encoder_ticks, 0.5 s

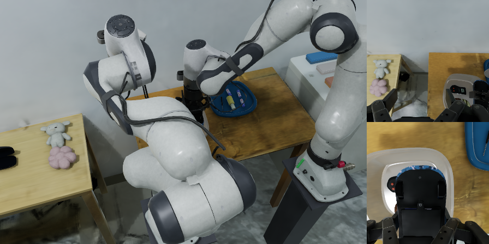R joints 27 12 23 -130 -4 140 61, 341 106 132, -3 1 -100, -16 -99 -1, 71. L joints 5 -65 6 -162 1 126 7, 354 361 413, 50 0 -87, 2 -100 1, 87. Camera -513 416 1164, 61 -19 -77, -30 -95 0
2350,2189,2312,567,2006,3646,2747,71,2104,1314,2111,210,2061,3486,2126,87

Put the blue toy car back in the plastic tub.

2389,2329,2302,699,1962,3631,2789,32,2104,1314,2111,210,2061,3486,2126,88
